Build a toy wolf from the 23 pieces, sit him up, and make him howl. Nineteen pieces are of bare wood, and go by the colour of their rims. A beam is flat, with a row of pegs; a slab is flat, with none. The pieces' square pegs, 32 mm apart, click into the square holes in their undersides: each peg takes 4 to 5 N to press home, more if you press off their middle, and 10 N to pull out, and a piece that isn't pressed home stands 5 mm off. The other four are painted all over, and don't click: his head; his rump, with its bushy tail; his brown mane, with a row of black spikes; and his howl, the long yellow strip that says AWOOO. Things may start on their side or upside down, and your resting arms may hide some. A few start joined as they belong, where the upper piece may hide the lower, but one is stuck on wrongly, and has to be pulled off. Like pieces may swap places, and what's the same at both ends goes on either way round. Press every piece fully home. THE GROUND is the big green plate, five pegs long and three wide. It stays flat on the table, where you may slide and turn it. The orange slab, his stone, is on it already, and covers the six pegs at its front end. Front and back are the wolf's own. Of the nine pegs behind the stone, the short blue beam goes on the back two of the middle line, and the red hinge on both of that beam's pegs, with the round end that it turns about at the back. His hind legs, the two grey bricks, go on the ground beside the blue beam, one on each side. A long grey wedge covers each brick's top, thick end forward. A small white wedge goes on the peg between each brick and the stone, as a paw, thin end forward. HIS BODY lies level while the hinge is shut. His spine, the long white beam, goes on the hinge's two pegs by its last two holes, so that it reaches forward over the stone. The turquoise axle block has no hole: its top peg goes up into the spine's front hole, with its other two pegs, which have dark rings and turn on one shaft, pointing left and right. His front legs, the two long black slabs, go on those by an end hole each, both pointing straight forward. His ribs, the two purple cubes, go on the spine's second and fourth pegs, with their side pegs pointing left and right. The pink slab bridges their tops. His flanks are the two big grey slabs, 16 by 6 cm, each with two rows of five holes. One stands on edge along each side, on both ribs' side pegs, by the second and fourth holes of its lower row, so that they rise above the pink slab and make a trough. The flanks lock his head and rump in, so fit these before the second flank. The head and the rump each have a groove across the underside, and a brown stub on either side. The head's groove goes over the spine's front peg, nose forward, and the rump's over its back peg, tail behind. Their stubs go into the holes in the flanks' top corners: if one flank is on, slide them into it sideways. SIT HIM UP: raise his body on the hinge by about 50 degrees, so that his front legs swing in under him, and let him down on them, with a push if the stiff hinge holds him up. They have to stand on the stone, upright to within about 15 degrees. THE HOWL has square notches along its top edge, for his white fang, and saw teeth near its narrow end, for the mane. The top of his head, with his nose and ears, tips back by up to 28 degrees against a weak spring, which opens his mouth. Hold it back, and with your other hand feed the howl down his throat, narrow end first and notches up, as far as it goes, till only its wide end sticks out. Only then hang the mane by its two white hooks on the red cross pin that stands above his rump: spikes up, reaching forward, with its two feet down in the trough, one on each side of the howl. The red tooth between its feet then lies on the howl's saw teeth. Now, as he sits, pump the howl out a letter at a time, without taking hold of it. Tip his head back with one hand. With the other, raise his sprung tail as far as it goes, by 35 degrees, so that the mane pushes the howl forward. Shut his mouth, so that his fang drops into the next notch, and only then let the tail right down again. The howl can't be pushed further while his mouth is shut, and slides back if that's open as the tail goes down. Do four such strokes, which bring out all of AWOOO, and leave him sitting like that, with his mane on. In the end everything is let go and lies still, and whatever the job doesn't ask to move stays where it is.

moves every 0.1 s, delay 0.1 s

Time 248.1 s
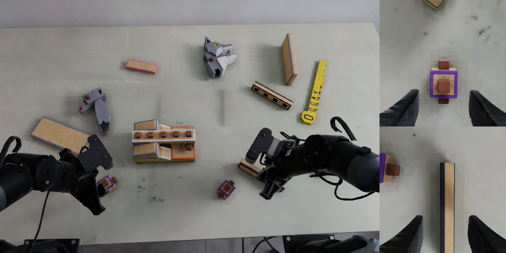C564 R547669296478597512554502584041 L447669288520597516560502420050

R498500503
R499499502
R499499502
R498499502
R499499502
R499499502
R499499502
R499499502
R499499502
R499499502
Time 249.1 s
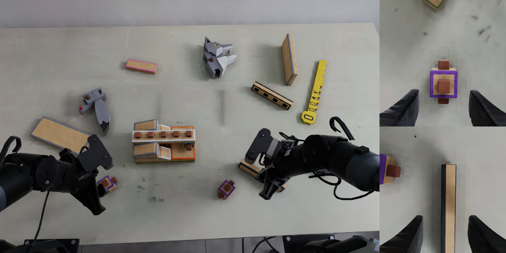C564 R547670296478597512554502584041 L447669288520597516560502420050

hold
hold
hold
R498508502
R497514503
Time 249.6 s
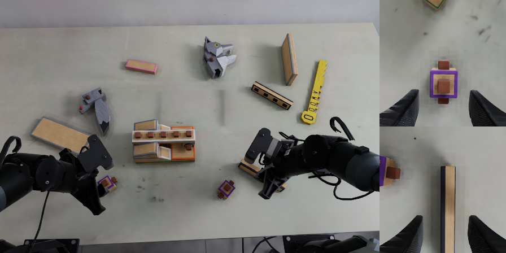C564 R546670296477597513554501584041 L447669288520597516560502420050

R496517504
R497513503
R497510502
R497509501
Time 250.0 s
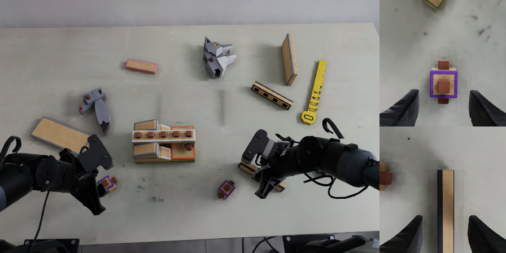C564 R546675298477596514555501584041 L447669288520597516560502420050

R497510501
R498508500
R498508500
R497509500
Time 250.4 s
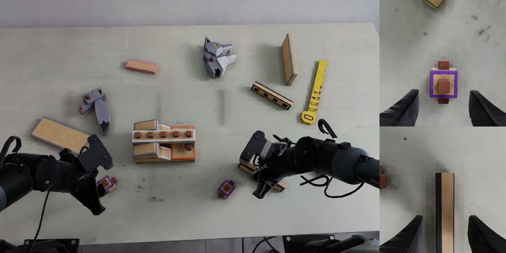C564 R545677298477596514555501584041 L447669288520597516560502420050

R497509500
R498505500
R499503500
R499501499500499499460
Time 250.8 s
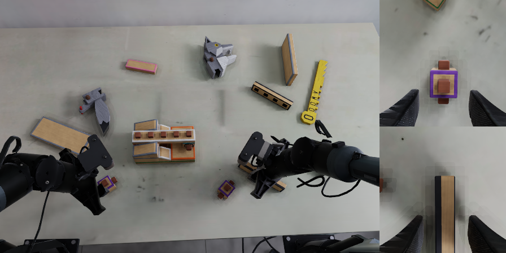C564 R545679298477596514555501584041 L447669288520597516560502420050

R499501499500499499460
R500501499500499499473
R500501499499500499485
R500501499499500500485
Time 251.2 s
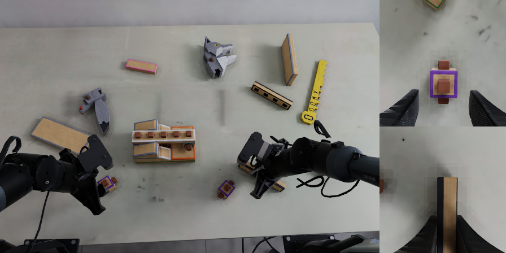C564 R544679299477596514554501584015 L447669288520597516560502420050

R500501499500500500485
hold
hold
hold
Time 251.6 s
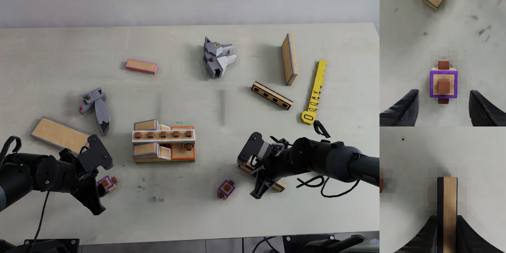C564 R544679298477596514554501584015 L447669288520597516560502420050

hold
R498478500500499500490
R496456500500498501490
R482456503499491500490
R471468505499484499490
R475483504500486499490
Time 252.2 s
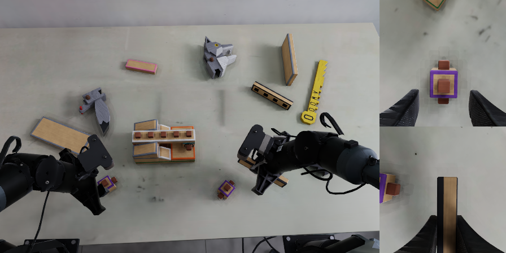C564 R541669299476596513550501587015 L447669288520597516560502420050

R472490504500485499490
R466495503499482499490
R472497503500485499490
R470498501500484499490
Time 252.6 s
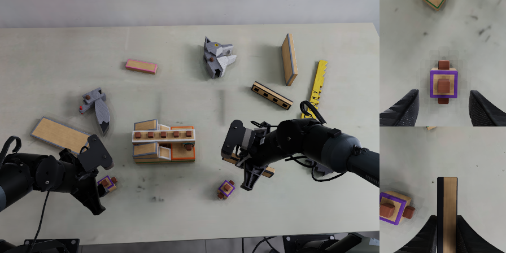C564 R530666301474596509533500595015 L447669288520597516560502420050

R465500500500481499490
R469499500500484499490
R468500499500484499490
R468500497500485500490
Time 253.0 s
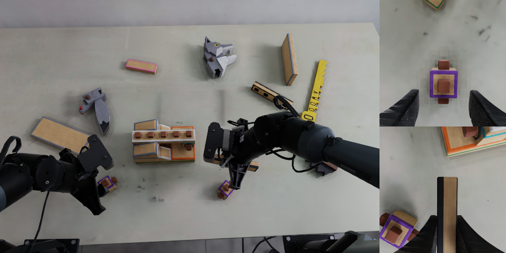C564 R521667301473596505518500598015 L447669288520597516560502420050

R469501497500485500490
R478500497499489500490
R484501503499493500490
R488502508499495500490
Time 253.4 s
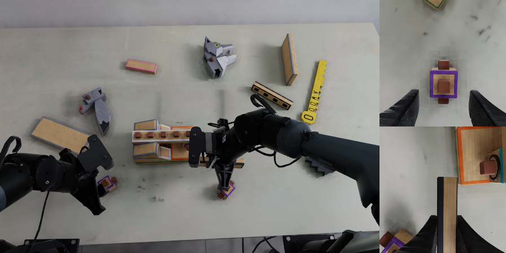C564 R513668301473596501503500600015 L447669288520597516560502420050

R489502510500496500490
R491501509500497500490
R492500508500497500490
R493500508
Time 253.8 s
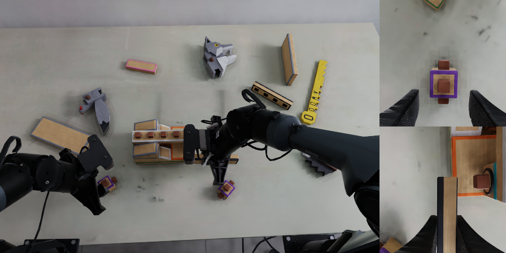C564 R510670304473596501500499600015 L447669288520597516560502420050

R493500508499497501490
R494500508
R495500506
R497499505
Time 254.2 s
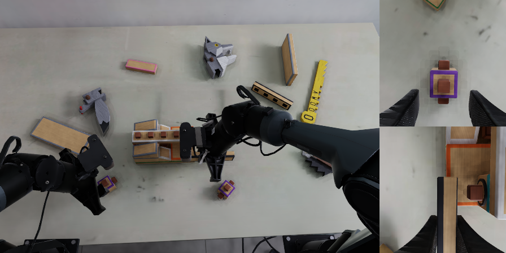C564 R508671306473596500497499600015 L447669288520597516560502420050

R498498503
R499497502
R499497502
R499497502
R499497502
R499497502
R499497502
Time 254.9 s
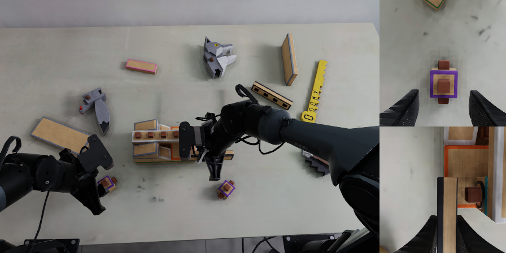C564 R508671306473596499496500600015 L447669288520597516560502420050

R499497501
R499498501
R499498501
R499498501
R499498501
R499498501
R499498501
hold
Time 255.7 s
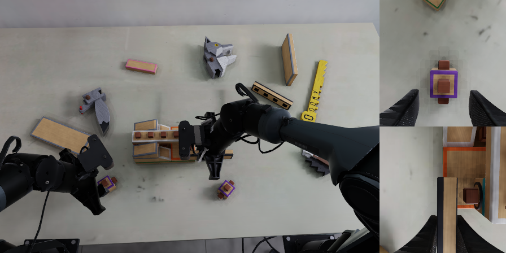C564 R508670307473596499496500600015 L447669288520597516560502420050

hold
R501501501
R501504502500499500490
R501503502
R500502503
R500500503
R500500504
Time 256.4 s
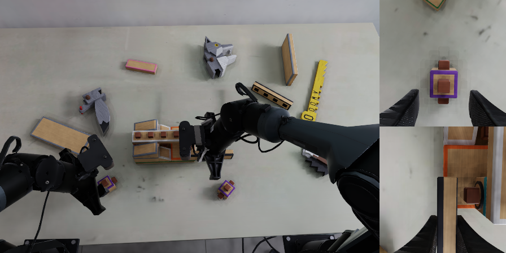C564 R508671307473596498495500600015 L447669288520597516560502420050

R500500505
R500499505
R500499505
R500498504
